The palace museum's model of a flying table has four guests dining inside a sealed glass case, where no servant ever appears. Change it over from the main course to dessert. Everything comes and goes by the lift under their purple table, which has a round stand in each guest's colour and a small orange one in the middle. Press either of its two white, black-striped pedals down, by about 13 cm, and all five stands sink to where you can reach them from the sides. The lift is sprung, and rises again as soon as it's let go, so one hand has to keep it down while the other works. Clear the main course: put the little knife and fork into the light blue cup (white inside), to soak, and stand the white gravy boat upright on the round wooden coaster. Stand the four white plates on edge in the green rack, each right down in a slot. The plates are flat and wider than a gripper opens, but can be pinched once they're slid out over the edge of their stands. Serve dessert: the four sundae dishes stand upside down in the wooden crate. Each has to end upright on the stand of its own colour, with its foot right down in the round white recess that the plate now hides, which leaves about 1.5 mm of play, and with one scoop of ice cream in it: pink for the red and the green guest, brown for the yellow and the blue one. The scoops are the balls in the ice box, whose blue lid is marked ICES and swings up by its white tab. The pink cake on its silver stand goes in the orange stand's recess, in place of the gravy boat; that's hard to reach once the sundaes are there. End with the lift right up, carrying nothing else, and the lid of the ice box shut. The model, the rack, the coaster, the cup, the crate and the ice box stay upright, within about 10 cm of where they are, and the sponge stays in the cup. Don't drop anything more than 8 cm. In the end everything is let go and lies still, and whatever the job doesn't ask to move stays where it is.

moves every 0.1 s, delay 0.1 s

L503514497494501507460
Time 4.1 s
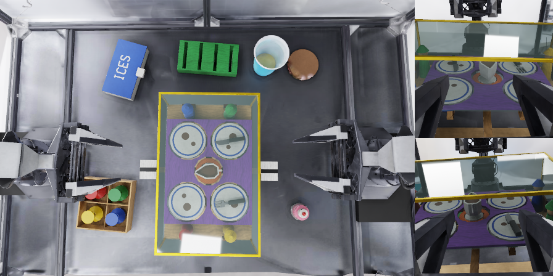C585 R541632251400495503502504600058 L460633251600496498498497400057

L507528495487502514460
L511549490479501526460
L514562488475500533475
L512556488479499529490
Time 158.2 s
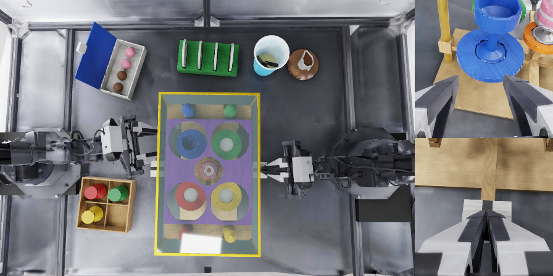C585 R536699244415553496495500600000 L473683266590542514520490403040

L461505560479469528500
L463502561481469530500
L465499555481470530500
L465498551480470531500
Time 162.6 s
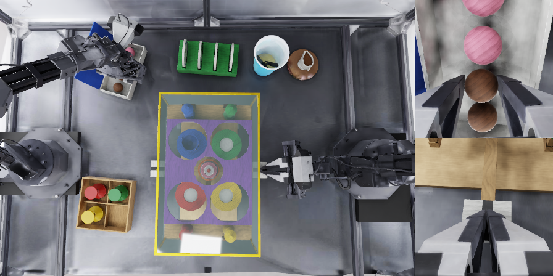C585 R536699244415553496495500600000 L435710318484599504594517471028

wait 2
L501490499
L503480499
L506468498
L511458500
L517442497503503496490
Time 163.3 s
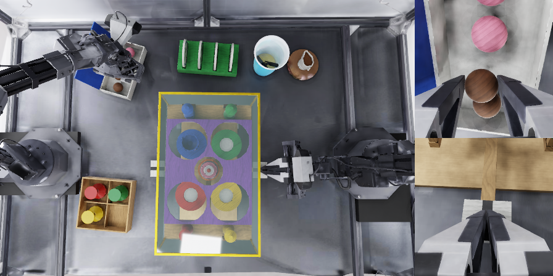C585 R536699244415553496495500600000 L434705317482598503594518472028

L521431494504505495490
L528439479510517485490
L532452465514527477490
L533468455518532471490
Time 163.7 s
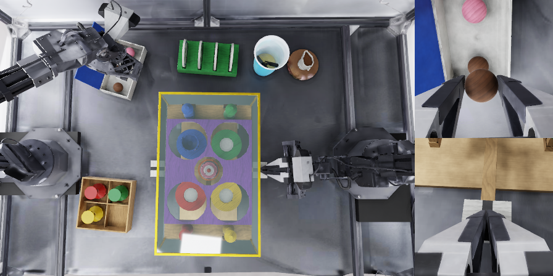C585 R536699244415553496495500600000 L440686313492599511592511462028

L531478453519531469490
L531483453520530467490
L531485454521528465490
L530484453521526464490
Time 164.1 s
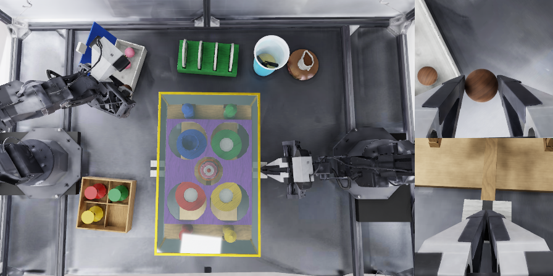C585 R536699244415553496495500600000 L450679297536589528571493430028

L529483452521525464490
L525481450521524463490
L523479449521523462490
L517478447520521463490
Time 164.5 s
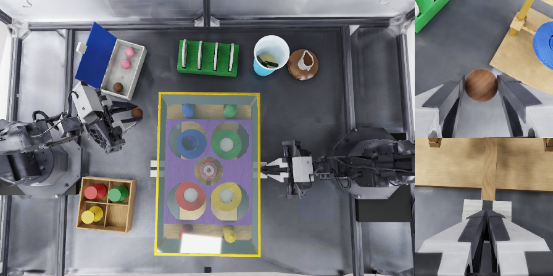C585 R536699244415553496495500600000 L459673280578555529542488410028

L512475447519519464490
L518480458514515472490
L526486469511511479490
L529494486506505489490
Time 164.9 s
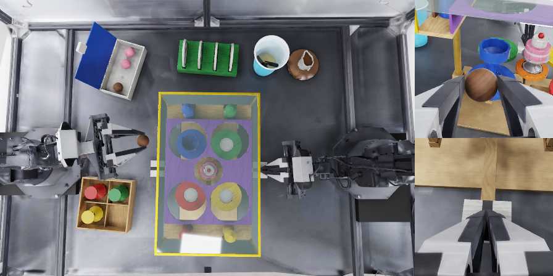C585 R536699244415553496495500600000 L465666263598515516517496401028

L529496495503502495490
L520497500
L511497500
L506498500
